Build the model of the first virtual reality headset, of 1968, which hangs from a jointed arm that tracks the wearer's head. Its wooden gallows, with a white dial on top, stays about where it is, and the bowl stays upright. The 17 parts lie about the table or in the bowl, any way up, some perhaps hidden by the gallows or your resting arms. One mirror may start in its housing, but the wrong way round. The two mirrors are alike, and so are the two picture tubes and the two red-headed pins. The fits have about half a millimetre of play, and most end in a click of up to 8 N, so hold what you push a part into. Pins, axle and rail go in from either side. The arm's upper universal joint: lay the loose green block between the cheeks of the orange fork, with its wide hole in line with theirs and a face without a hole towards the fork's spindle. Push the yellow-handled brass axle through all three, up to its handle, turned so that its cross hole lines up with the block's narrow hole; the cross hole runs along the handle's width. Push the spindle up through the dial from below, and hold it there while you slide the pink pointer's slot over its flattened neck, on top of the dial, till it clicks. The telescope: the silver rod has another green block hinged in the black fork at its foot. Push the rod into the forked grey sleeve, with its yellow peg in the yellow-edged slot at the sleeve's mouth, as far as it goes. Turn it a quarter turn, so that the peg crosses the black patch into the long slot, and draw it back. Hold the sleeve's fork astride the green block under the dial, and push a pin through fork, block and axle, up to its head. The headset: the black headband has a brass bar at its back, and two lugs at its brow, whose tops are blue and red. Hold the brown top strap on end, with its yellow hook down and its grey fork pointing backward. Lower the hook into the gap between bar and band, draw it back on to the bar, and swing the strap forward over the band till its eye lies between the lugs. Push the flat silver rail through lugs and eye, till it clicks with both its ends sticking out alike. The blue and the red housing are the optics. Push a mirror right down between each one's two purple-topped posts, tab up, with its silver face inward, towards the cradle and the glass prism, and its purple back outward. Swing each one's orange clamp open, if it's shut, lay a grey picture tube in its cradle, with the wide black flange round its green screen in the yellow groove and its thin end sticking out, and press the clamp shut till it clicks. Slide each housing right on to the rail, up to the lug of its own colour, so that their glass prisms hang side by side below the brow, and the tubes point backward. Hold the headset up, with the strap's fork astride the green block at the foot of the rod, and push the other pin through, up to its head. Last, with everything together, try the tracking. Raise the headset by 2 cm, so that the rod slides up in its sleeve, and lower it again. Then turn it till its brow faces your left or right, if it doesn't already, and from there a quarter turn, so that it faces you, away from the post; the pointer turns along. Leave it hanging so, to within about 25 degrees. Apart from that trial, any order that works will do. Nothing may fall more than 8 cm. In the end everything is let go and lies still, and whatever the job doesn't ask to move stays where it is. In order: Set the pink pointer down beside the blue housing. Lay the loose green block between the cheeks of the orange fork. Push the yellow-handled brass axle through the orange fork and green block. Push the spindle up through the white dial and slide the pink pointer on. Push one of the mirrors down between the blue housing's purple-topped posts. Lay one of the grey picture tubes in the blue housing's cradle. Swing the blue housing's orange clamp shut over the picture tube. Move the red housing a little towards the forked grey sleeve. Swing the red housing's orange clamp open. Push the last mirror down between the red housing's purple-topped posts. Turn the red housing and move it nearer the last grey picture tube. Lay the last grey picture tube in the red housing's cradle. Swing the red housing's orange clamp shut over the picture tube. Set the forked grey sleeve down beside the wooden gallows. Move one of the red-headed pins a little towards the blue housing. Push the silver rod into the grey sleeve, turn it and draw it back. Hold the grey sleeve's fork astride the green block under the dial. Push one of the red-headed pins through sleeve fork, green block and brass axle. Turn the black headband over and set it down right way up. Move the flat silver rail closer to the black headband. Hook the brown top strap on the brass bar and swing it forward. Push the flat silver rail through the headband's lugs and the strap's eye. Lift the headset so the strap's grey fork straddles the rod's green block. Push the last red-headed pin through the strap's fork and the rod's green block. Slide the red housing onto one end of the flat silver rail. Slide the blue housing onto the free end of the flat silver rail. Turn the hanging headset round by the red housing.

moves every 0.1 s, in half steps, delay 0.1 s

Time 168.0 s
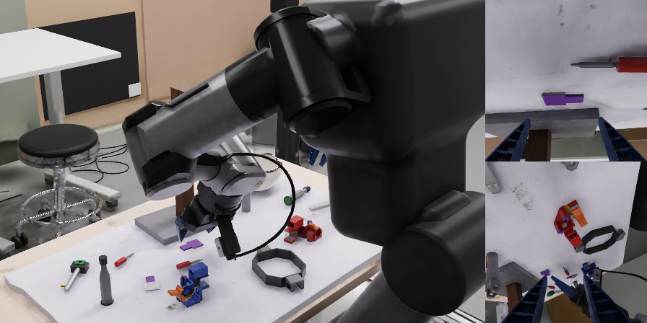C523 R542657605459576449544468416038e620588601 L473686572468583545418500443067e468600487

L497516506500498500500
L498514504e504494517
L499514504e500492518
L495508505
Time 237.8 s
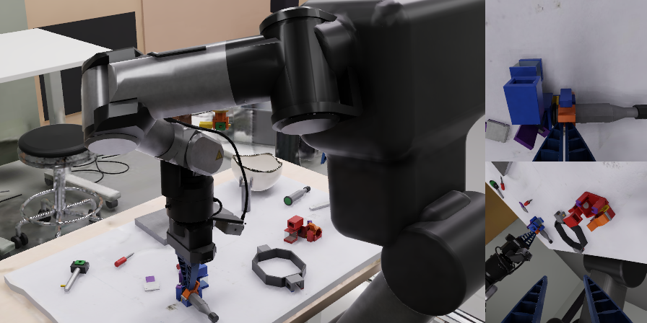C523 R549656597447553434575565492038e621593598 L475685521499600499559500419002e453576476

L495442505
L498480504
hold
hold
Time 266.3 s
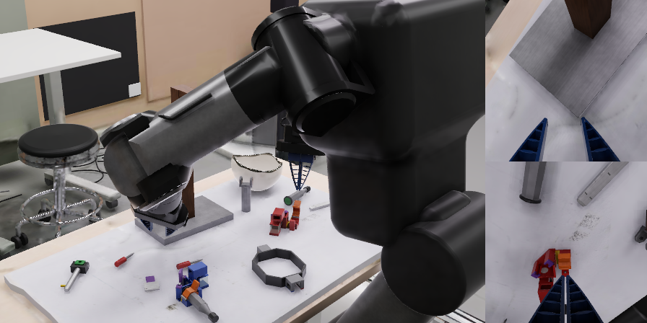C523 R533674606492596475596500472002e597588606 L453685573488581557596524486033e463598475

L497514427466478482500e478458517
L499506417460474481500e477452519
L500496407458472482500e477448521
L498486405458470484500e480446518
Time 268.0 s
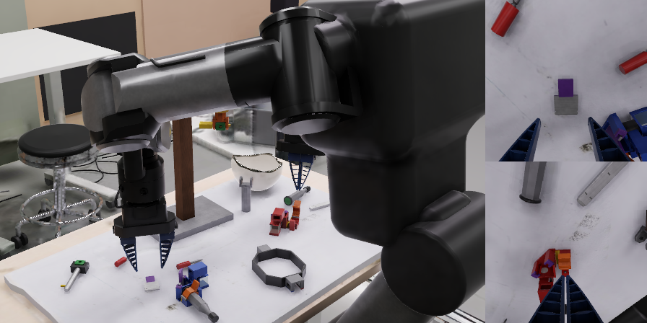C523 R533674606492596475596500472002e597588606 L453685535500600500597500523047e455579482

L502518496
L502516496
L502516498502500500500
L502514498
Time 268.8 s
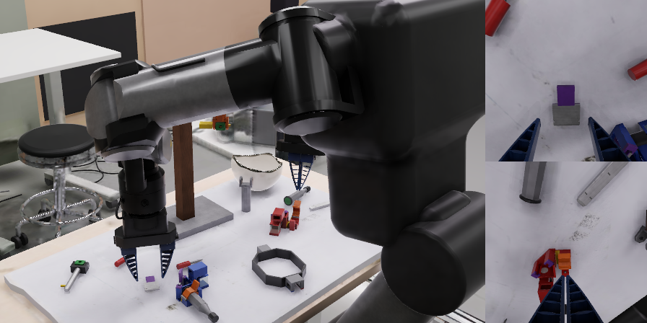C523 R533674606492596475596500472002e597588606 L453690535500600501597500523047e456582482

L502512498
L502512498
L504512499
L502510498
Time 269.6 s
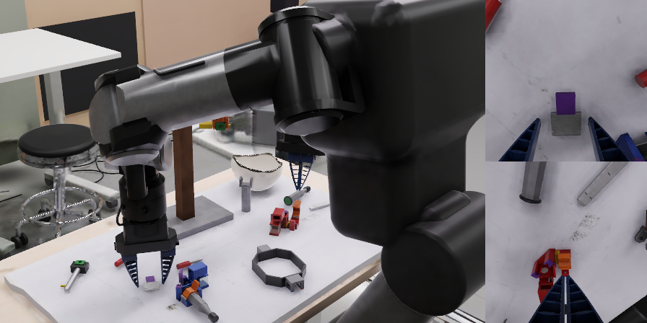C523 R533674606492596475596500472002e597588606 L453693535500600501597500523047e457585483

L502504498500500500460
L502504500500500500466
L502504500500500500472
L502502500500500500472
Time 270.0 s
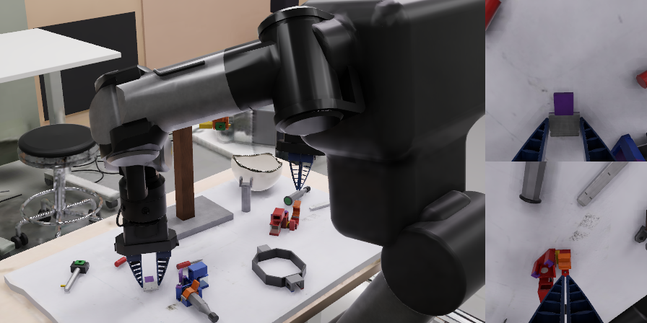C523 R533674606492596475596500472002e597588606 L453694535500600501597500523029e457584483

L502502498500500500472
L502504498
L504504501
L502502500
L502502498
L502504498
L502504500
L502502500
L502502498
L502470498
L502440498
L497452506
L501482508
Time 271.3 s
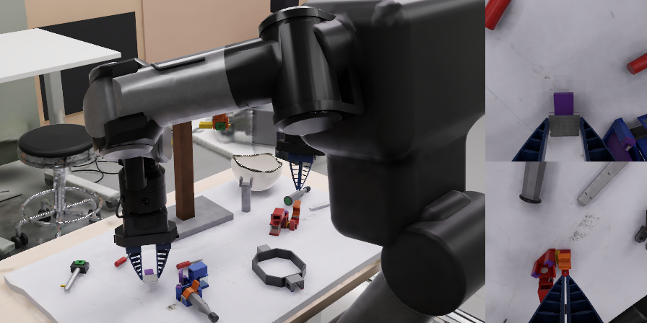C523 R533674606492596475596500472002e597588606 L453687534499600501597501523029e455581481

L506498503
L504498502
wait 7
L513502508504506499490e501504496
L545502528517520494490e500512484
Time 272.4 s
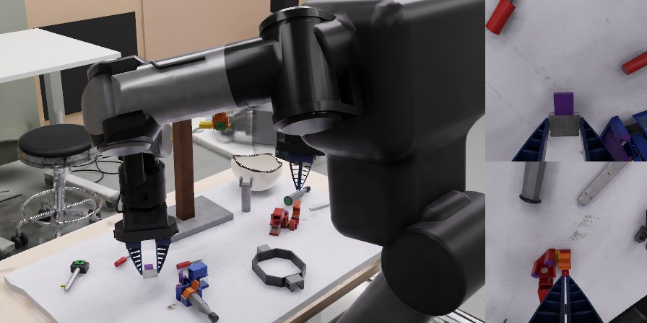C523 R533674606492596475596500472002e597588606 L454686535500600502597500523029e455580480

L584500551531538492490e502522466
L616484569546550490490e504530454
L639456582556554489490e505532444
L639426580562552490490e507530442
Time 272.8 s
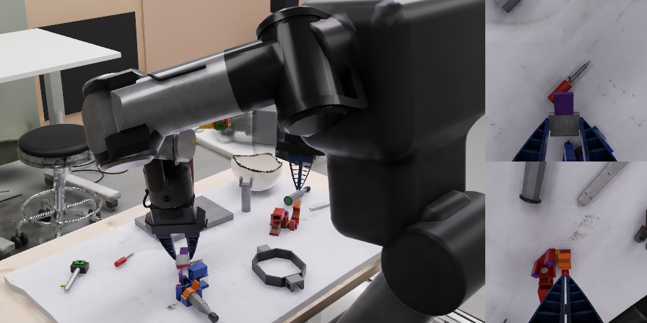C523 R533674606492596475596500472002e597588606 L476682550512594531599493486029e455585473

L630408571561546494490e509524445
L599414549551534496490e508518455
L561440526533520498490e506512470
L519476507512506500490e502504486
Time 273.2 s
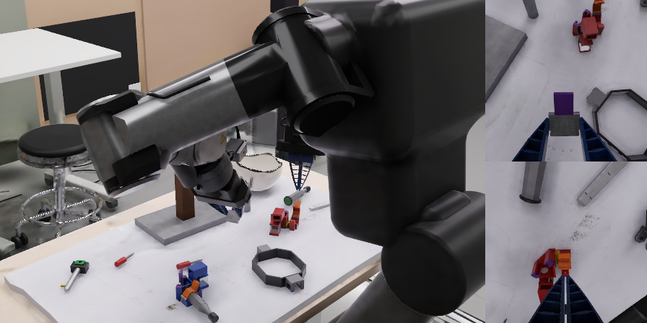C523 R533674606492596475596500472002e597588606 L498665562526577558591500459029e457589465

L502498498
L498502498
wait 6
R498500498500498500500e498500500
R495500493500494502500e496502499
R490498487497486506500e494504499
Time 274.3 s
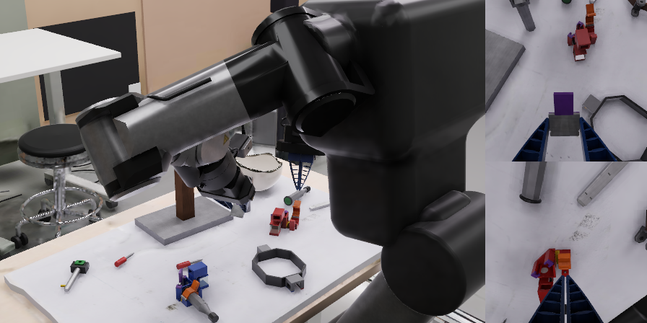C523 R533674606492596475596500472002e597589606 L498664562526577558591500458029e457589464

R482494480493480509500e492504497
R477492475492476513500e488506496
R471488472492472515500e488506496
R468488466490470519500e486506496
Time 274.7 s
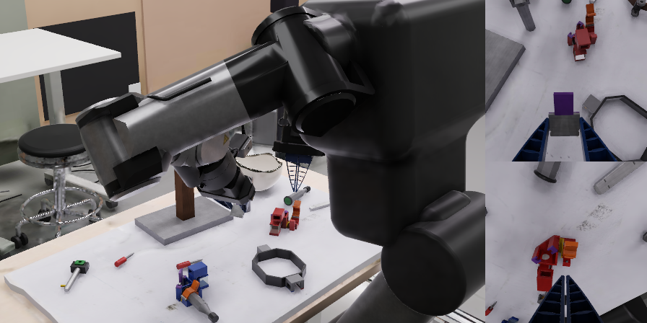C523 R530673602490595469599507488002e596589605 L498664562526577558591500458029e457589464

R466486463489466521500e484508496
R464484465491464525500e484508496
R461478461490462527500e482508496
R459478460490462529500e483508494
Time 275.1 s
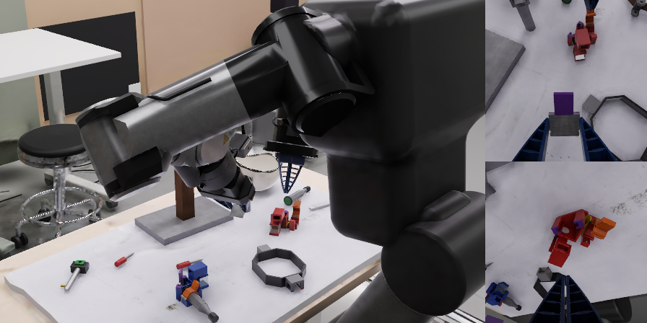C523 R523670593484589458595525516002e593591604 L498664562526577558591500458029e457589464

R457476458490460531500e481510493
R459474458492460533500e481508493
R459472460491462535500e483508494
R460472463493464535500e483508494
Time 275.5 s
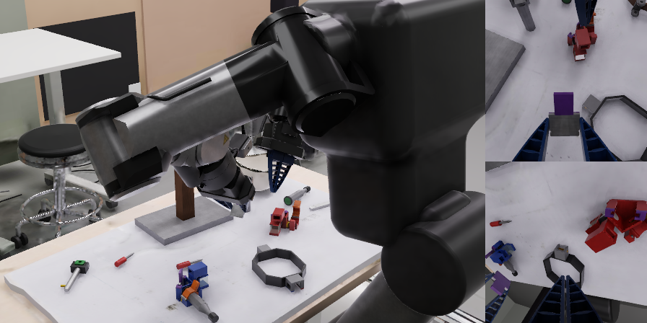C523 R515665585478581446578548541002e589593603 L498664562526577558591500458029e457589464

R462472465493468535500e483508494
R462472465494470533500e483508494
R466474469496472532500e483506494
R467474472496474532500e485506494
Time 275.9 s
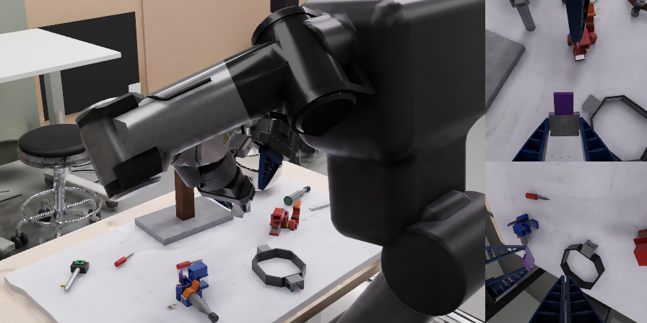C523 R508659578472573437552566554002e586594602 L498664562526577558591500458029e457589464

R473476476496478528500e487504494
R477478479497482524500e489504495
R480482483497486520500e490504497
R485486488498490516500e492502497
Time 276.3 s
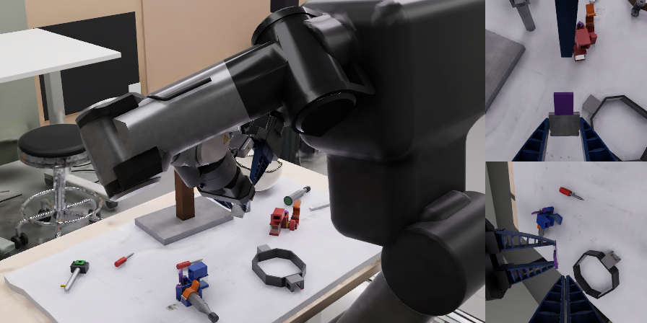C523 R504655573469566431531575558002e584595601 L498664562526577558591500458029e457589464

R491492493499494508500e496500499
R494496497e496500499
R496498498
hold
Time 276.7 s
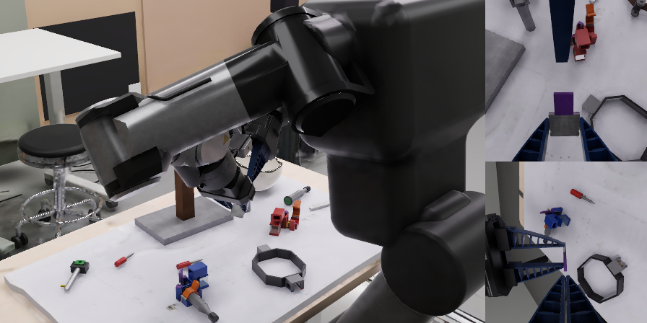C523 R503654573469565430527576559002e583595601 L498664562526577558591500458029e457589464

hold
hold
Re502500500
Re502500500
Re504500501
Re504500501
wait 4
R498502498500500502521
R497504496500500502521
R499508492500500500512
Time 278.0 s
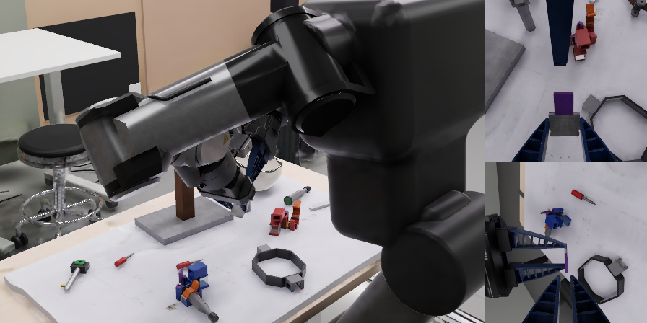C523 R502654572468564430526577559021e583595601 L498664562526577558591500458029e457589464

R499510492
R499510492
R499508494
R499510494
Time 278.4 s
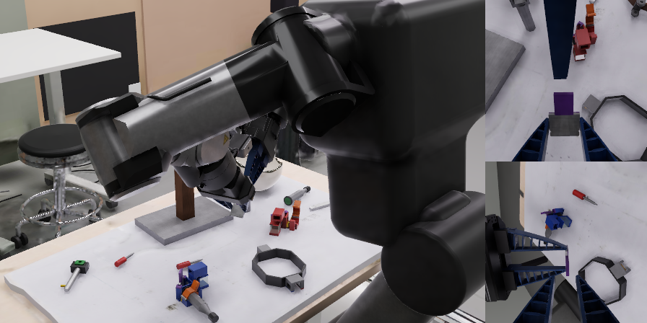C523 R502655571468564430526576559022e583596600 L498664562526577558591500458029e457589464

R499510494
R499510492
R499510494
R501510492
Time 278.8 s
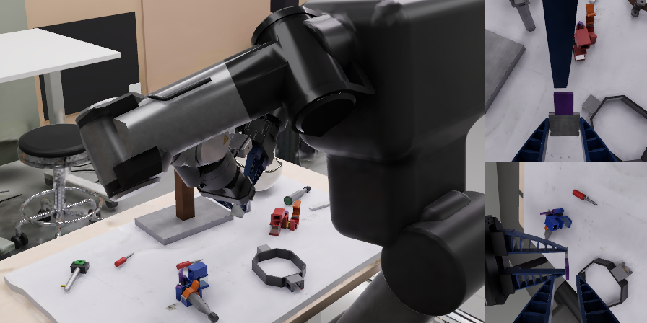C523 R501657569468564430526576559022e582597599 L498664562526577558591500458029e457589464

R501510494
R499510492
R497510492
R499510494
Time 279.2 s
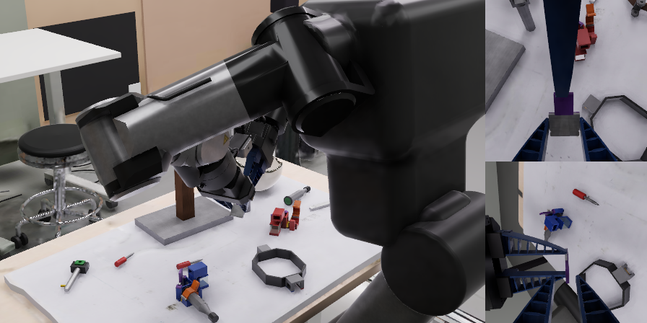C523 R501658568468564430526576559022e582598599 L498664562526577558591500458029e457589464

R501510494
R499510494
R499510494
R499508494
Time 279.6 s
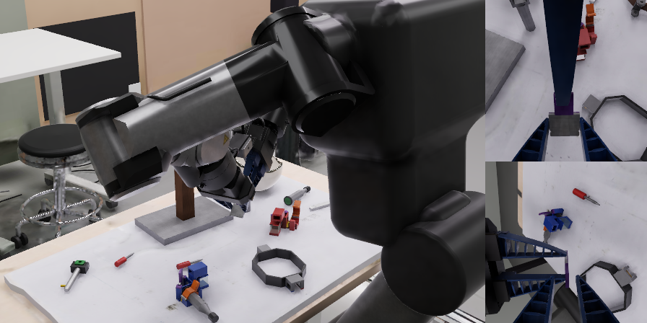C523 R500659567468564430526577559022e582598598 L498664562526577558591500458029e457589464

R499508494
R499510492
R499510492
R499510494
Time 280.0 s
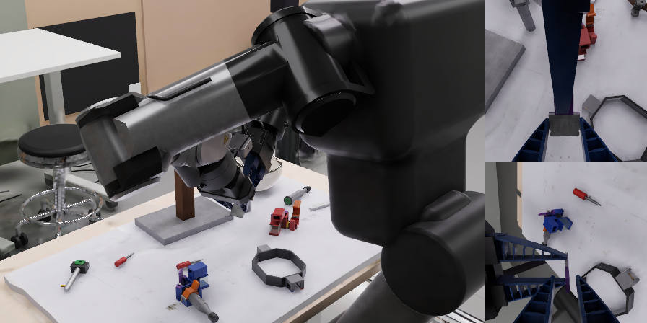C523 R499660565468564430526576559022e581599598 L498664562526577558591500458029e457589464

R499508496
R501506496
R502504498
R502504500
